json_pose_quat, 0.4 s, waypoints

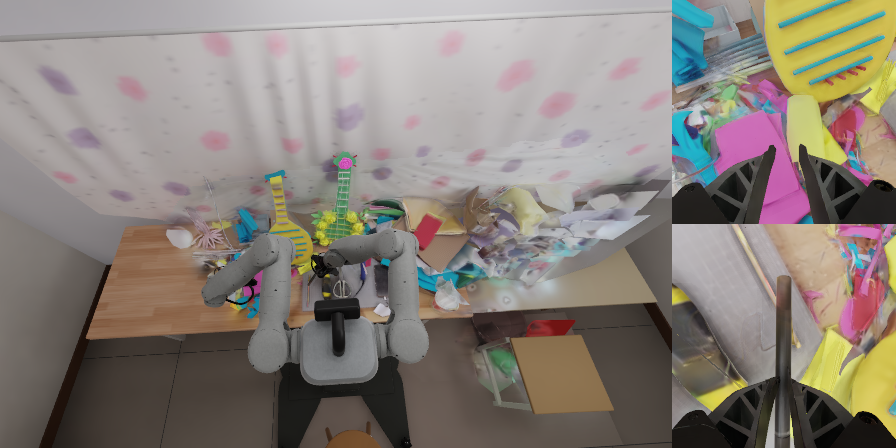R 377 84 55, 3 42 -91, 51 77 37, 11. L 360 372 160, 57 -24 -79, -38 -92 1, 24. Camera -110 0 1374, 49 -1 -87, -5 -100 -2
{"right": {"position": [0.377, 0.084, 0.055], "rotation": [0.043, -0.264, -0.940, -0.210], "gripper": 0.011}, "left": {"position": [0.360, 0.372, 0.160], "rotation": [0.066, 0.928, -0.183, 0.318], "gripper": 0.024}}

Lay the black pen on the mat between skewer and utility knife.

{"right": {"position": [0.322, 0.091, 0.046], "rotation": [0.096, -0.023, -0.979, -0.177], "gripper": 0.000}, "left": {"rotation": [0.066, 0.928, -0.184, 0.318]}}
